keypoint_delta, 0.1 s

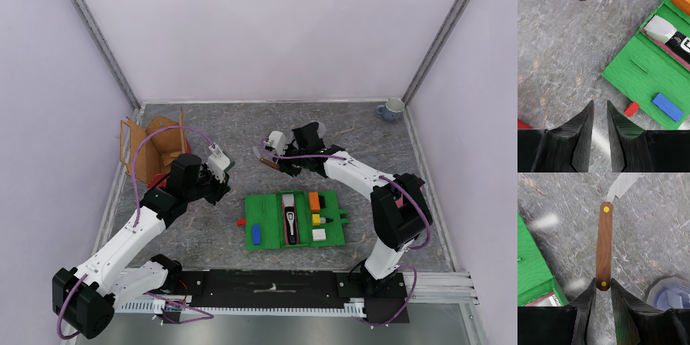R 47 861 511, -62 69 36, 42 -10 90, 15. L -126 791 405, 60 57 56, 68 0 -73, 13. Camera 970, -3 87 50, 100 4 0

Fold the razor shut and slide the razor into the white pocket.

R543493493500502488482505464 L523524510521487479533489478
